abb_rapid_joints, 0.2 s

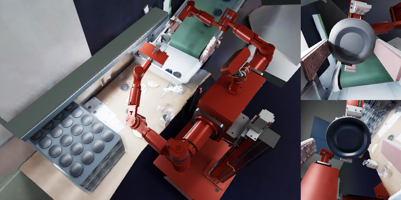R joints -9 69 34 -25 140 100 -20, 516 -169 397, -17 97 -15, 43 -7 -90, 94. L joints 14 96 -26 -56 -144 25 91, 515 -137 393, 18 -97 16, -94 -21 -25, 64. Camera -89 661 1281, 36 -40 -85, -74 -67 0
T_ROB_R: MoveAbsJ [-8.8,69.3,34.4,-25.2,139.9,100.0,-20.5], vmax, fine, tool0;
T_ROB_R: g_MoveTo 93.5;
T_ROB_L: MoveAbsJ [13.8,95.9,-26.1,-56.1,-143.9,24.8,91.2], vmax, fine, tool0;
T_ROB_L: g_MoveTo 64.0;

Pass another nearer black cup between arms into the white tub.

T_ROB_R: g_MoveTo 94.0;
T_ROB_L: MoveAbsJ [13.8,96.1,-26.2,-55.2,-144.5,25.7,92.0], vmax, fine, tool0;
T_ROB_L: g_MoveTo 57.0;
